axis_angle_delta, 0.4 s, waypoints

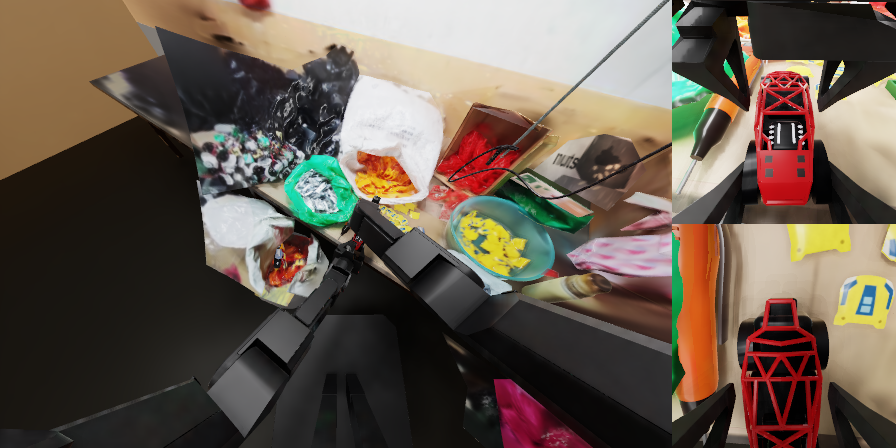R 559 -82 36, 12 -6 -99, -48 -88 -1, 67. L 497 -50 25, 83 -45 -34, -48 -88 0, 54. Base. Camera 216 23 681, 50 0 -87, 0 -100 0

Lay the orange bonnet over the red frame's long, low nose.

right position: -0.3 0.1 0.2; rotation: -0.25 0.82 -0.52 0.9; gripper: 6.8
left rotation: -0.59 -0.03 0.81 0.1; gripper: 4.5
base: 0.0 0.0 0.0
